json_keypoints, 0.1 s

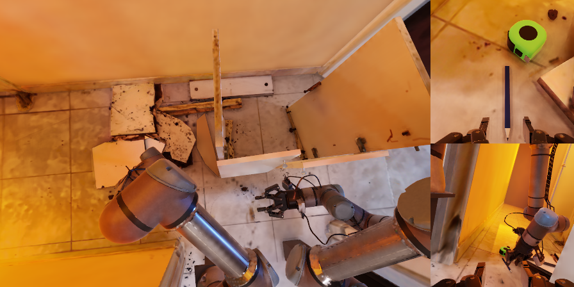R 279 2 274, -5 98 -21, 96 10 24, 45. L 361 431 45, -17 33 -93, 89 46 0, 45. Camera 406 214 1241, 14 -6 -99, -9 -99 5
{"right": {"points": [284.9, -115.3, 300.0, 247.2, -1.7, 266.5, 310.0, 5.1, 282.1]}, "left": {"points": [381.5, 391.2, 156.4, 390.1, 445.8, 45.0, 332.6, 415.8, 44.8]}}

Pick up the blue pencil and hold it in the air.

{"right": {"points": [285.1, -115.8, 299.4, 247.8, -2.1, 265.7, 310.8, 4.5, 281.6]}, "left": {"points": [381.5, 392.5, 155.1, 390.3, 447.5, 43.9, 332.4, 417.2, 43.5]}}
